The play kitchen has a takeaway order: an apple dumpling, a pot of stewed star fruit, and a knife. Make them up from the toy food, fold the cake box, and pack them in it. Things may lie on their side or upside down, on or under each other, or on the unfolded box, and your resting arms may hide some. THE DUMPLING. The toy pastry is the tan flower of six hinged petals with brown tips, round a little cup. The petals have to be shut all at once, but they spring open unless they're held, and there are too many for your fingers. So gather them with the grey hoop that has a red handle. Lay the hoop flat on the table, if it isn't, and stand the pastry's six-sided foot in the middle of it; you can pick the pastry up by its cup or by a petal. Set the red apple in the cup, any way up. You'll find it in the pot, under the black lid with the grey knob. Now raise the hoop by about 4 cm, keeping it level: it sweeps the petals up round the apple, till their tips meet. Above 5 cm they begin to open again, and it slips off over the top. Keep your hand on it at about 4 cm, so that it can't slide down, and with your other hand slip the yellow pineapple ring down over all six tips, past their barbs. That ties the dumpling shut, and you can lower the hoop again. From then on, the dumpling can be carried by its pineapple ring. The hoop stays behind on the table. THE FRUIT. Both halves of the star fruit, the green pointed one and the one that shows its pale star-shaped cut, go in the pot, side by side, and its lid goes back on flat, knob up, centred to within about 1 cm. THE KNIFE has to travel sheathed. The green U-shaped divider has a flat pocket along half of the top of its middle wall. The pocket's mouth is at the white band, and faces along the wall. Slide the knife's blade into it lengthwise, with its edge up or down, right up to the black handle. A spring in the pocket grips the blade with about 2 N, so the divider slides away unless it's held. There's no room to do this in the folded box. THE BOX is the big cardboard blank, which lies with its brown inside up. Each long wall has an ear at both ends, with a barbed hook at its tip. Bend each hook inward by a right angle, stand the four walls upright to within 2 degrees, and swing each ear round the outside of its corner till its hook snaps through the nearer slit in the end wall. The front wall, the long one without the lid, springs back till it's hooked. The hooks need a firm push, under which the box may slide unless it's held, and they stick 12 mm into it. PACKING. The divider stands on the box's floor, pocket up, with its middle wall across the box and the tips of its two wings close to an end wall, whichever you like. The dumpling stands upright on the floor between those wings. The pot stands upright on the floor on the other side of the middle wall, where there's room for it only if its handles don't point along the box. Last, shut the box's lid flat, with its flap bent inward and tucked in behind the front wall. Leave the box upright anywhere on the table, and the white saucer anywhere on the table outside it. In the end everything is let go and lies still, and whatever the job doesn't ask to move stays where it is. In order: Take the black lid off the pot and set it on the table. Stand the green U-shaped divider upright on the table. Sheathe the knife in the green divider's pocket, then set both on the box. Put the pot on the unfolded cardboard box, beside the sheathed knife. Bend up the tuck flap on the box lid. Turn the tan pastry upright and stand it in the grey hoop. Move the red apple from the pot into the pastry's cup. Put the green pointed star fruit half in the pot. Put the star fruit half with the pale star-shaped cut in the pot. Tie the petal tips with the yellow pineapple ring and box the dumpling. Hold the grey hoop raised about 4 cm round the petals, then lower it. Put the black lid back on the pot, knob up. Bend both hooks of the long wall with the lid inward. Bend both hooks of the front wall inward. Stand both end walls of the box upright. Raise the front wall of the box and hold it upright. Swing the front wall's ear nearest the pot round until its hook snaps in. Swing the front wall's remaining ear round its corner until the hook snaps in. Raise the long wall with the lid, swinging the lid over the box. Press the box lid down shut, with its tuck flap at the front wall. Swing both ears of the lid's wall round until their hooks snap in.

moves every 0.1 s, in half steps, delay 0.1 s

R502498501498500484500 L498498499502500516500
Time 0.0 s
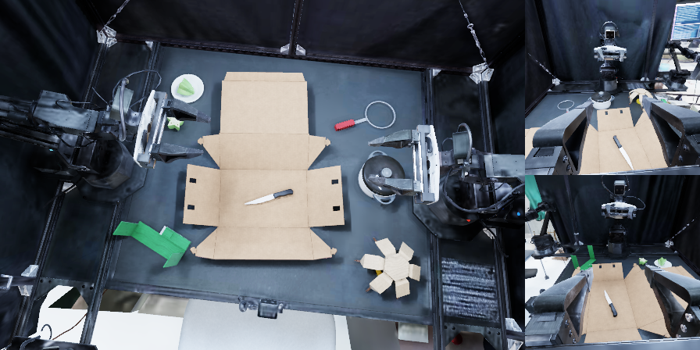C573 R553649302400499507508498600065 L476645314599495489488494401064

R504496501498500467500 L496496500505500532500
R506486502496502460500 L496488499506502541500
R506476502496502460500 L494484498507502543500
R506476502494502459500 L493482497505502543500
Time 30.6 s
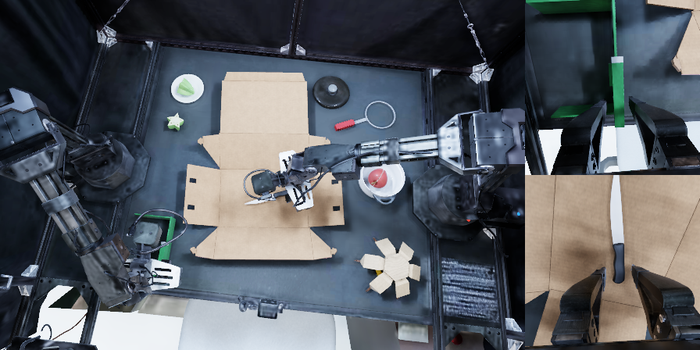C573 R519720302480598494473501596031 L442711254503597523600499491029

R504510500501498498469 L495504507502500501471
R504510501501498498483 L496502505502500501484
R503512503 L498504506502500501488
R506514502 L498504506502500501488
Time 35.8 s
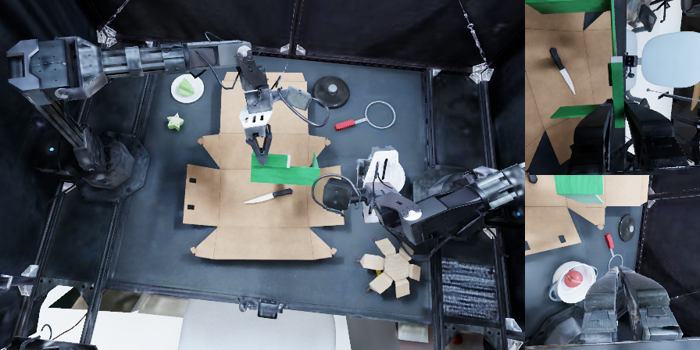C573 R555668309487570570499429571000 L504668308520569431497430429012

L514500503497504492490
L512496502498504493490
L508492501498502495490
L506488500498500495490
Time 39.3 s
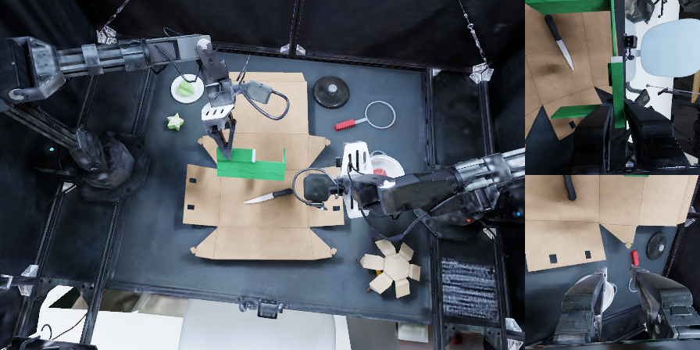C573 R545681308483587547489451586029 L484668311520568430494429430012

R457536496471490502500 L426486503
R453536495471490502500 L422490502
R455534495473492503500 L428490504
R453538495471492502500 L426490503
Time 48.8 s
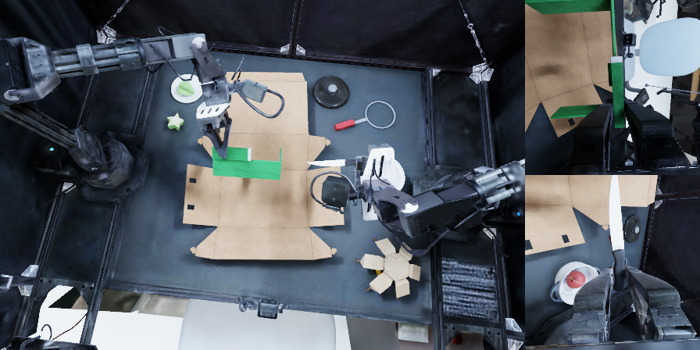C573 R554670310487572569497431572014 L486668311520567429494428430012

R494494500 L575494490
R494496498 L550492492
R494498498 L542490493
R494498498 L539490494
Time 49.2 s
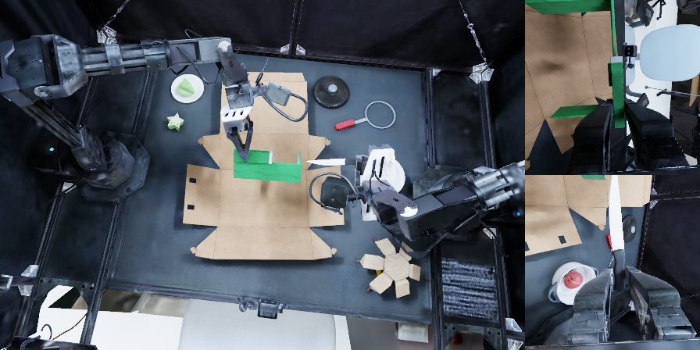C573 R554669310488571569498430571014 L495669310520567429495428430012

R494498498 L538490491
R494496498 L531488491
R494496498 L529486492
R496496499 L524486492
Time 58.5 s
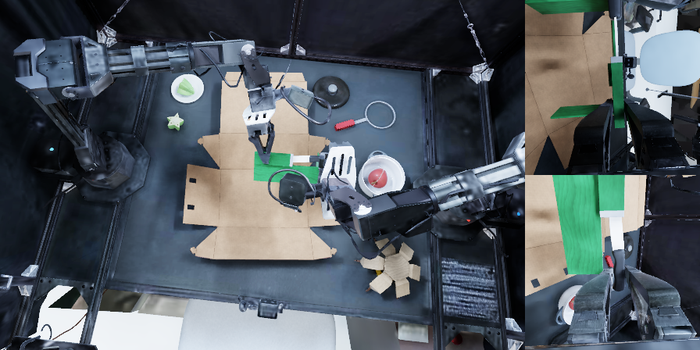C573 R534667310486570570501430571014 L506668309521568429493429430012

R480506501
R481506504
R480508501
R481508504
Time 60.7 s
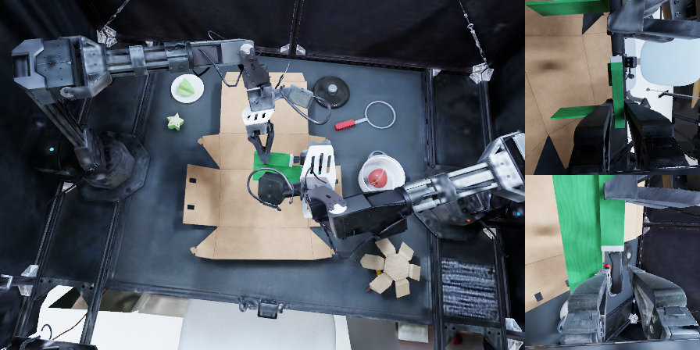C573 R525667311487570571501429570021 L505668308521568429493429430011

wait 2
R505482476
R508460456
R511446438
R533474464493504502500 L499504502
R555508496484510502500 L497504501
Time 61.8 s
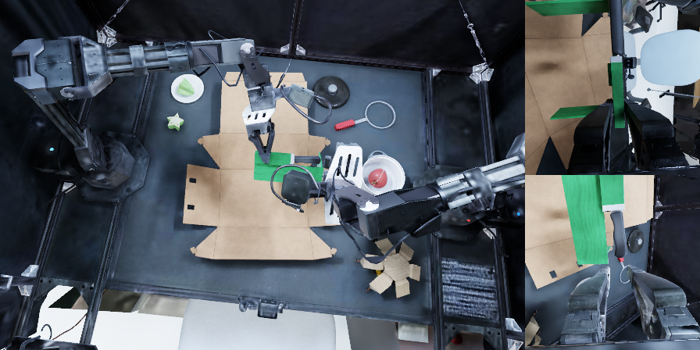C573 R538664306489578562509439578021 L506667309520568430490430429011

R578532530478516507500 L508518507513526499490
R579536529479516505500 L507520509514528497490
R576534530479516505500 L505520508514528497490
R575536527477516504500 L507520509513528499490
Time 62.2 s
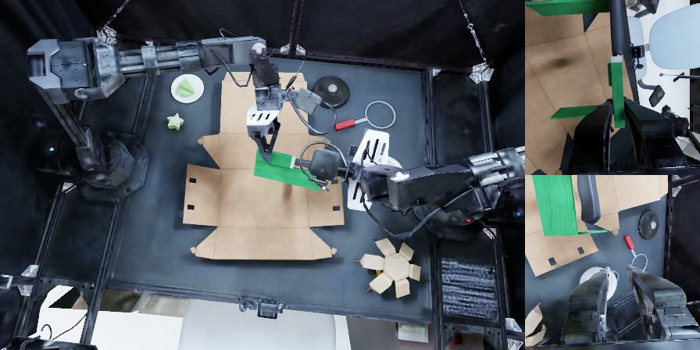C573 R551669311490585552519450585021 L507669310512573433476437426011

R577538528477516504500 L508518507515528499490
R576538525479516505500 L508518507514526497490
R576540525480516503500 L506520507514526497490
R576542525478514502500 L507522509514526497490
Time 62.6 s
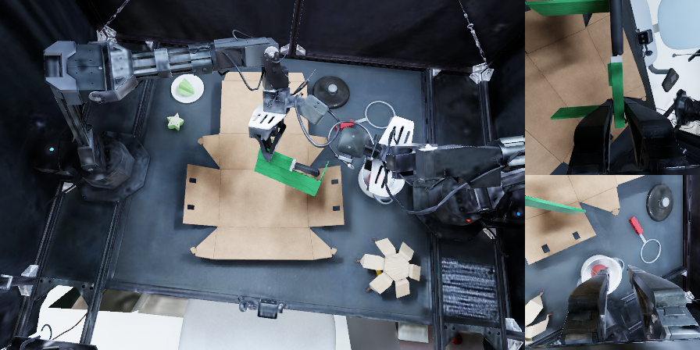C573 R563673316491591541531463588021 L508671311504578438463444426011

R572540526478514502500 L508520507515526495490
R574542524478516502500 L506522507513526494490
R575542523478514502500 L504522506513526494490
R573542522478514502500 L504522506513526494490
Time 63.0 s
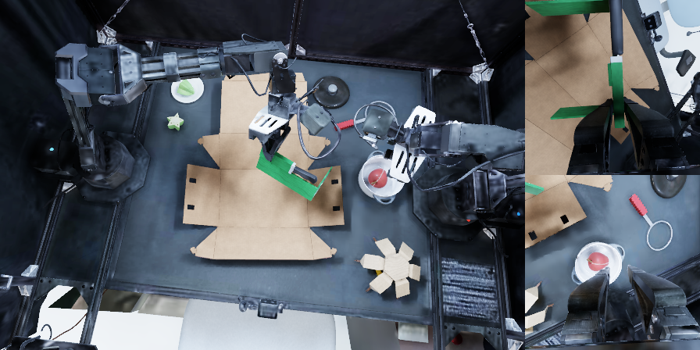C573 R576678321490595530540476589021 L509674312499583444448452429011

R567554520476516501500 L504524506511526494490
R562566518475516503500 L505524504510526491490
R553566514475516503500 L505526504509524493490
R535576505480514503500 L503526503510524491490
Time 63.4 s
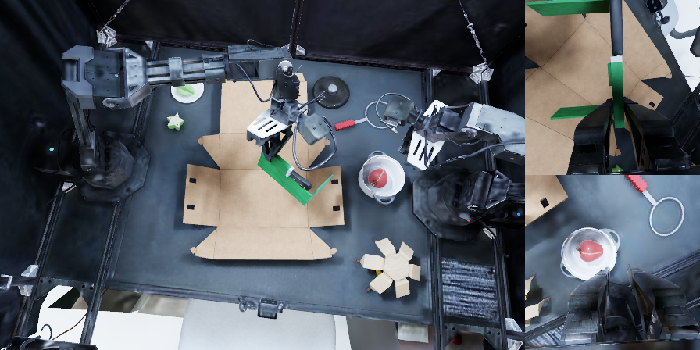C573 R587686325488597519548489587021 L509676313495586450435459436011

R517588496481512504500 L504528501510526491490
R505592491483508504500 L502528501508524490490
R505566493487504499500 L500534500509528488490
R505538493491502496500 L497540503511532487490
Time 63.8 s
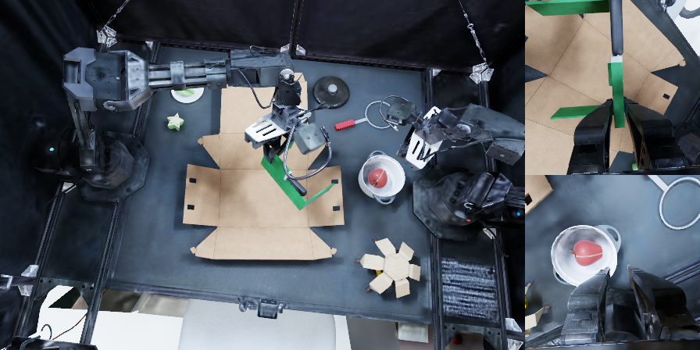C573 R590697326484598512554498584021 L510679313495589455422469446011

R504520491493500495500 L496542500512536485490
R506518490493500495500 L496538499512536485490
R505516491493500495500 L497534501513536484490
R505518491493500495500 L497532503513536484490
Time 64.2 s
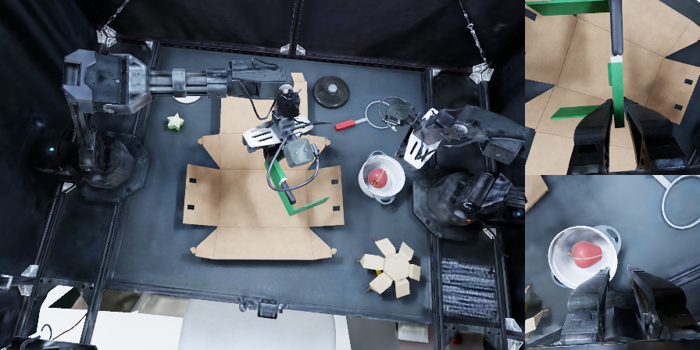C573 R590699326484598511555499583021 L510686313495593462409481464011

R505518491493498495500 L497528503511534483490
R505518491495498496500 L497522503510528487490
R505516493495500496500 L496516500509524488490
R505516491495500496500 L496508500505514493490
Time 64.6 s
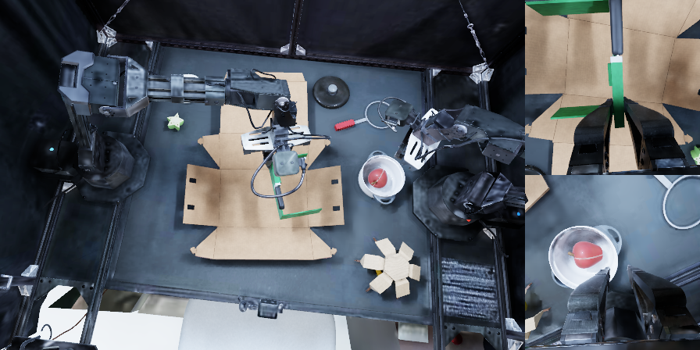C573 R590699326484598511555499584021 L510691313498595468402492483011

R505516491493500495500 L496510500505512493490
R505514493495500496500 L495510502505516491490
R505514491495500496500 L495516502508518490490
R505516491493500495500 L496512500507516492490
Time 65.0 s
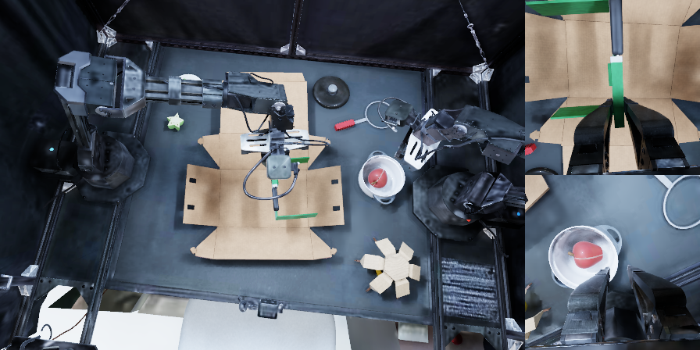C573 R590699326484598511555500584021 L510694313501596471400499494011

R505514493495500496500 L496506500506510496490
R505514493495500496500 L496502500
R505514493495500496500 L495502502
R505514493495500496500 L495498502
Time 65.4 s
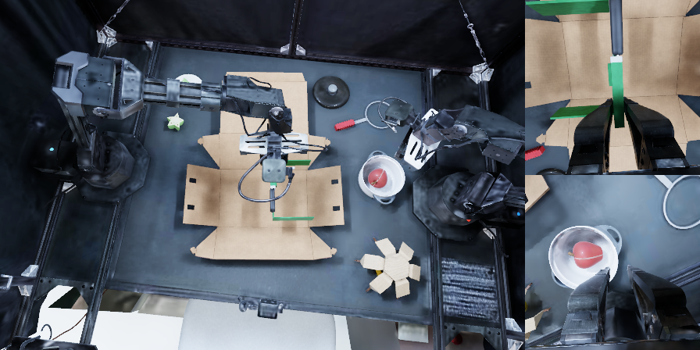C573 R590699326484598511555500584021 L510695313502596473400501498011

R505516493495500496500 L496498500
R505514491495500496500 L495498502
R505512493495500496500 L496500500
R504512495495500496500 L496500500
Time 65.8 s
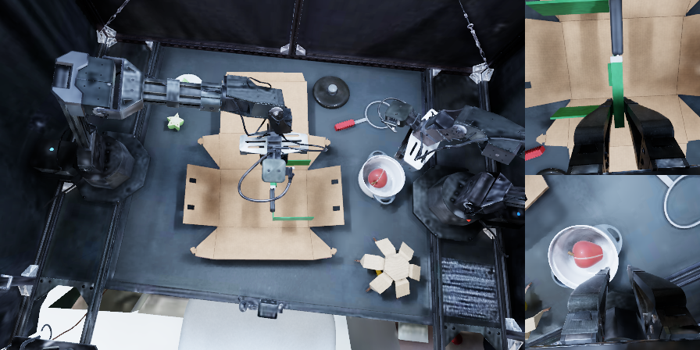C573 R590700325484598510555500584021 L510695313502596473400501498011

R504510495 L494500500
R504510495 L495500502
R504510495 L493498502
R504510495 L496498500
R504510495 L496498500
R502510494 L495498502
R503506497 L495498502
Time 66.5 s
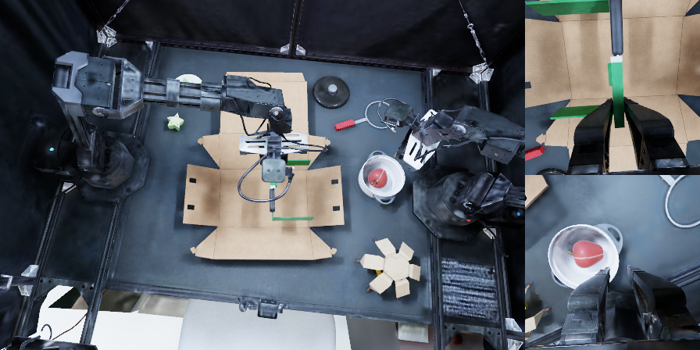C573 R590700325485598509555500584021 L510695313502596473400501498011

R503504499 L496498500
R503506497
R501504496 L496502500
R503504497 L496502500
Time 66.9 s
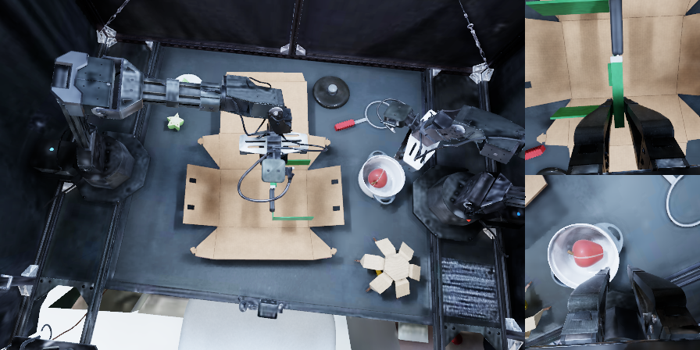C573 R591700325485598509555500584021 L510694313502596474400502499011

R503504499 L496502500
R501504496 L496498500
R501504498
R501504498
R501504498
R501502496
R501502498
hold
hold
R501502496
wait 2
R503504499 L496530499
L493560497
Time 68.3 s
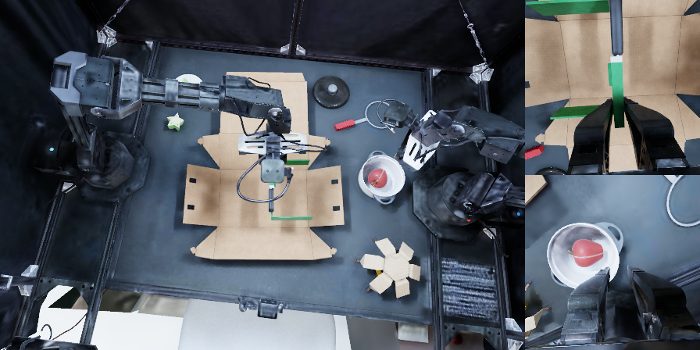C573 R591700325485599509555501584021 L510695313501597474400501498012

L491566496
R503504499 L493560497
L493558497
R503530497500506500500 L494550498
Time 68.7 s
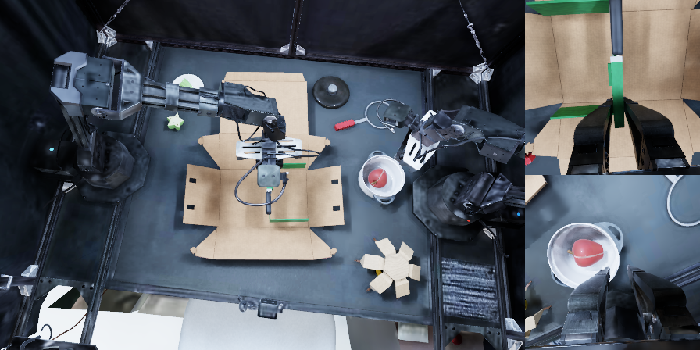C573 R591701325485599509555501584021 L508703313503597474400502498012

R507560492500512500500 L495544496
R507552494500510500500 L494534498
R504540495 L496528499
R504536495 L494528498
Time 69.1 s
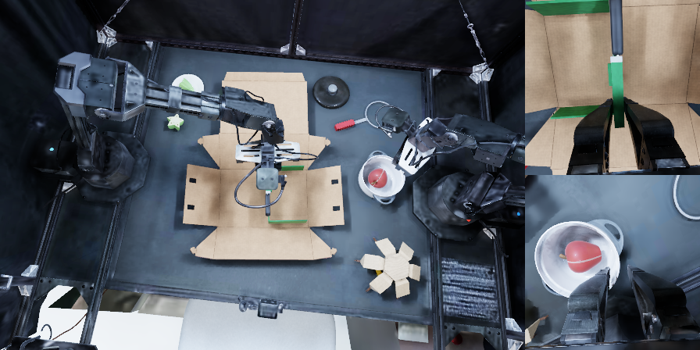C573 R592708324486599509559501581021 L508707313503597474400503498012

R502532494 L496524499
R502528494 L496520499
R501520496 L499518497
R499514497 L497520497
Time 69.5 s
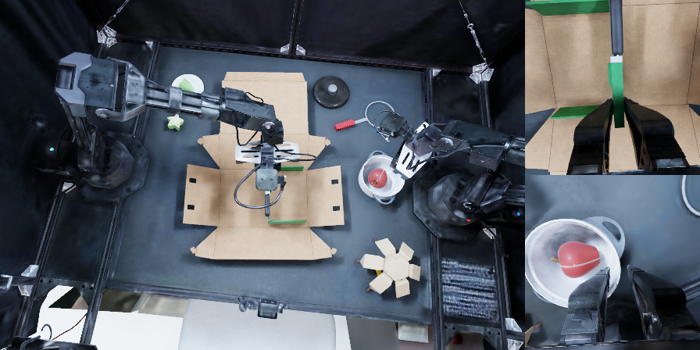C573 R593714324486599509559501581021 L508708313503597474400502498012

R499508497 L499516497499500504514
R499504497 L498516499499500504512
R500502496 L498516499499502504510
R501502496 L498516499
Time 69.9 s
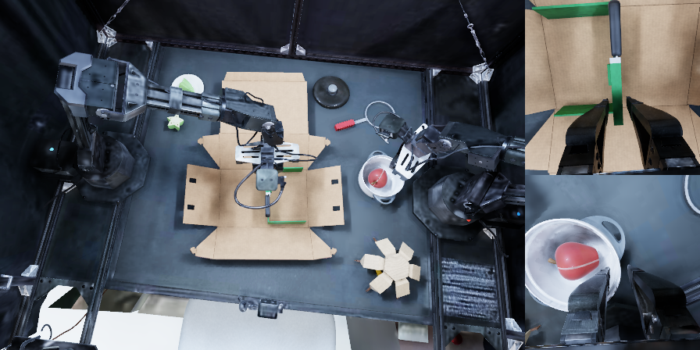C573 R593715324486599509559501581021 L508708313503597474400502498023

L499516502
L498516499
R499502497500500500479 L498516499
R499502497500500500479 L500516500
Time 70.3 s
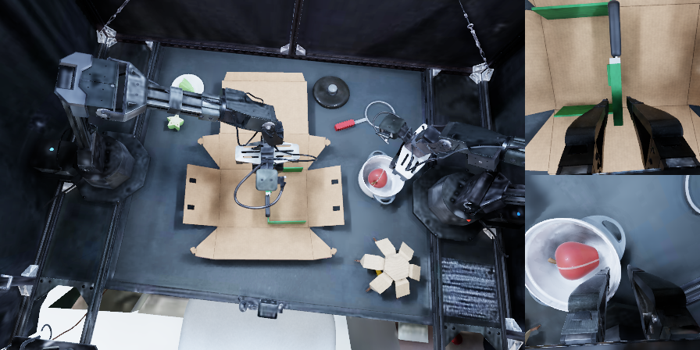C573 R593715324486599509559501581015 L508708313503597474400502498023

R499500497502500501491 L500516500
R501500498501500498495 L497516501
R501502498501500498495 L500514500
R501502498500500500495 L500514500
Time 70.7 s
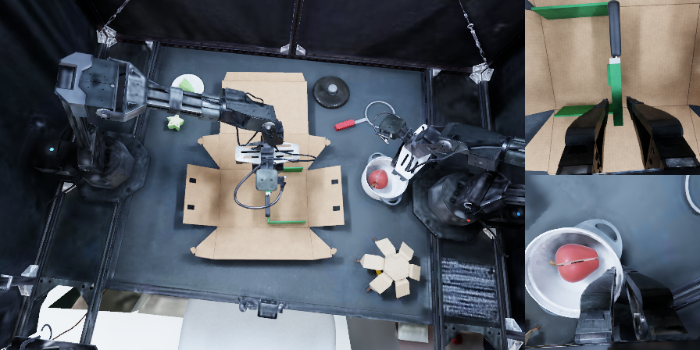C573 R593715324486599510559500581005 L508708313503597474400502498023

L499486502
L499454502
L504428501
L508442501
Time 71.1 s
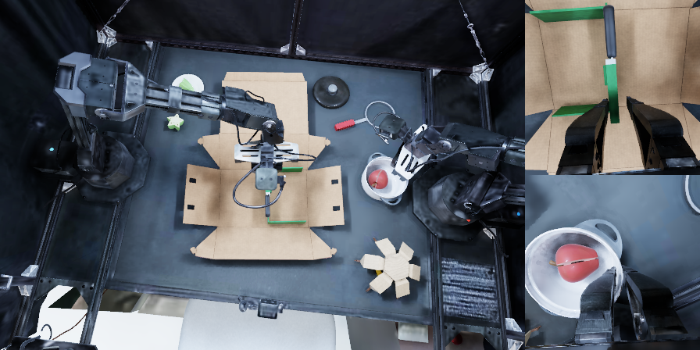C573 R593715324486599510559500581005 L506705312500596473400500498023

L502446516497490501500
L496442533494482504500
R501472498 L495452547492476503500
R500440500 L494474555490472505500
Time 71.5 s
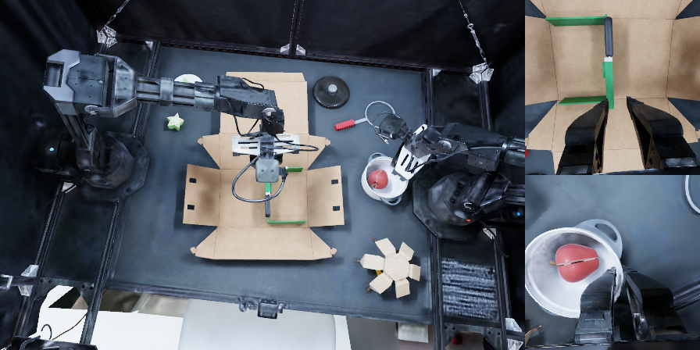C573 R593714323487599509559500580005 L505694315499596471400497491023

R497416501500498500495 L491490557490472505500
R492434505 L494496538492482503500
R490434505504496501495 L492500538494482504500
R485422505503492503495 L487502540491478507500
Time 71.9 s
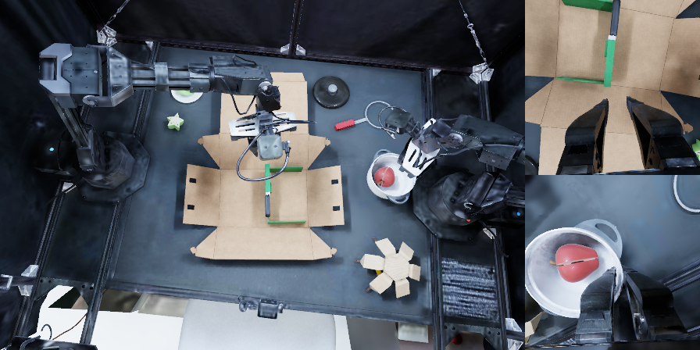C573 R594705323488599508559501581005 L504693322501594467402494480023

R483408504503490503495 L484502552490472509500
R488434504501494503495 L489502541493480506500
R461456500501494503495 L489502539492480505500
R435466496501490503495 L489502541492478505500
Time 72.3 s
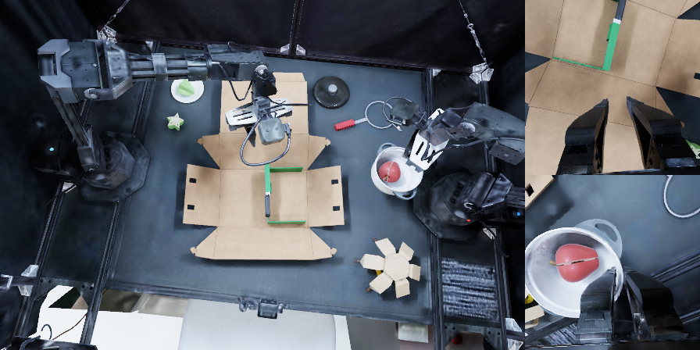C573 R591693323487599508556501583005 L502693329502593463406489467023

R417468493501488503495 L484500552489472506500
R412474494504490501495 L482502557488470508500
R410482495503492503495 L483502554488472508500
R406486494503490503495 L484504552488472508500
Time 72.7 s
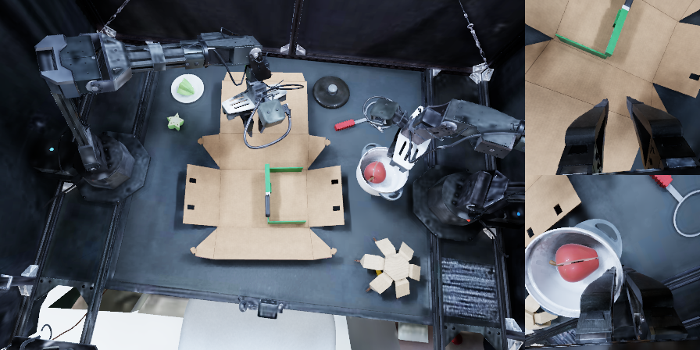C573 R579691321487599507551500586005 L499693337505591458412484455023

R434486498503494503495 L488506536492480505500
R434486498503494503495 L488508536493482506500
R423486498502494505495 L487510540491478507500
R410484495502492505495 L483508549487474510500
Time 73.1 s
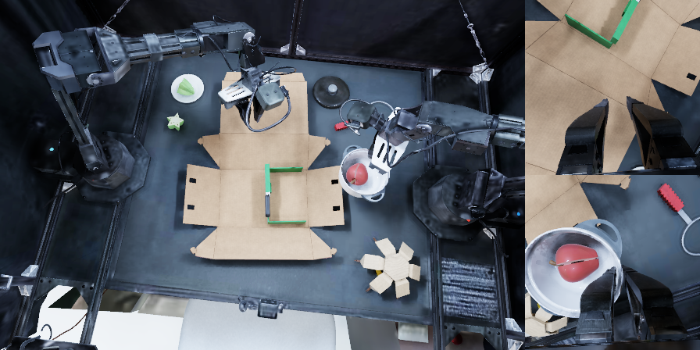C573 R566691320488599507547500588005 L497692344508589455420479444023

R434484494502494505495 L489510539491480507500
R433484496502494505495 L489510539491480507500
R422482496502494505495 L490510541491478507500
R410482493502492505495 L488510553488474508500
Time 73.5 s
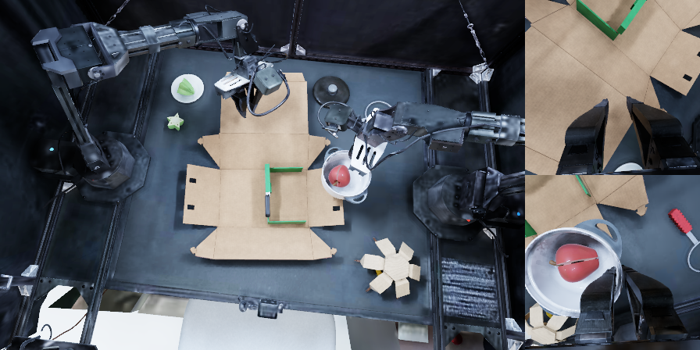C573 R556691320487599506544500590005 L494692349510587452428473436023

R434482494502494505495 L492510542492482505500
R434482494502496505495 L494508543492480505500
R425480494502494505495 L493508545491478507500
R412480489500492504495 L490508554489474506500
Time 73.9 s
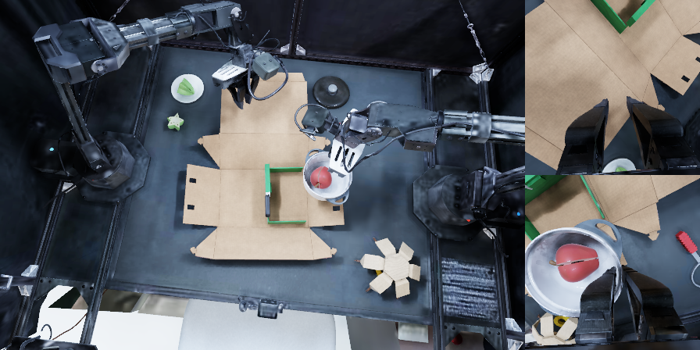C573 R543691318487599506540500591005 L492692357513585449439467428023

R436480493500494504495 L492510542492482505500
R435478492502494505495 L492510542492480505500
R425478494502494505495 L493508545492478505500
R411476491502492505495 L489508556489474506500
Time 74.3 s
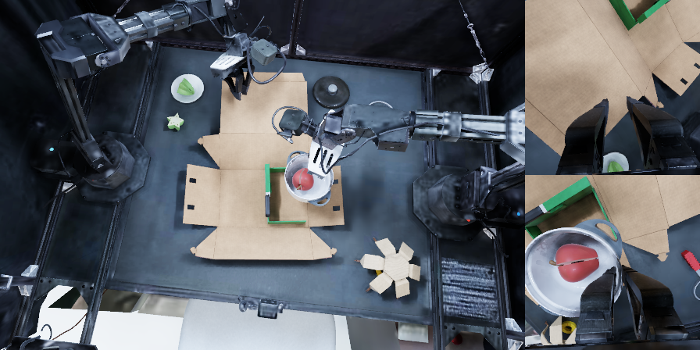C573 R533692317487599505538500593005 L490692362516583447448462424023

R436476493502494505495 L492506544492482503500
R436474493502494507495 L490508543492482505500
R426472493502492507495 L493506547490478505500
R412472489502490507495 L489508556489474506500
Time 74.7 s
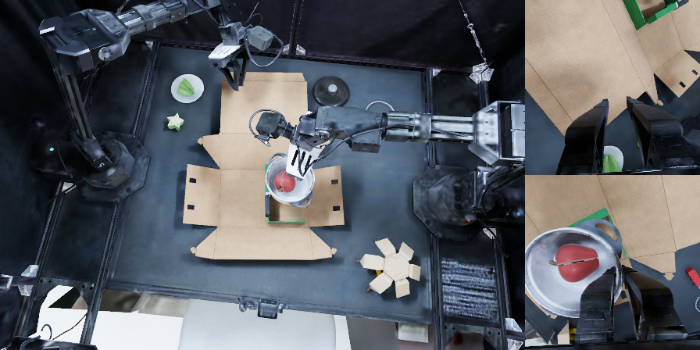C573 R522692316488599505535500594005 L488692369520581446459457420023

R437474491502492507495 L492508544492480505500
R438470489502492507495 L492508542492480503500
R426470491502492507495 L492508544492480505500
R412468489502492507495 L487508555489474506500
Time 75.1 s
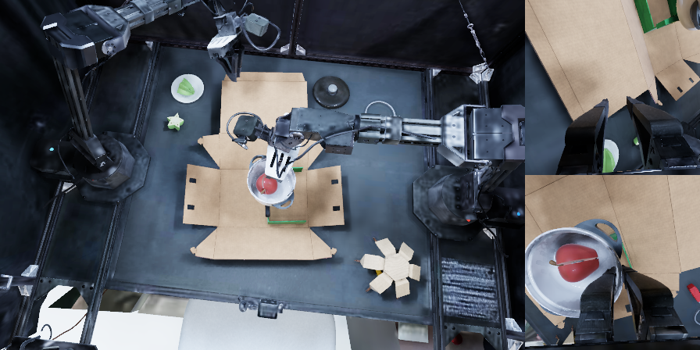C573 R510692315487599504531500595005 L486692376524580445471451417023

R437468491502492507495 L489508545492482503500
R440474489502492507495 L489508545492480503500
R433486489502490507495 L490506548490476505500
R427490489501490509495 L485508554489474506500
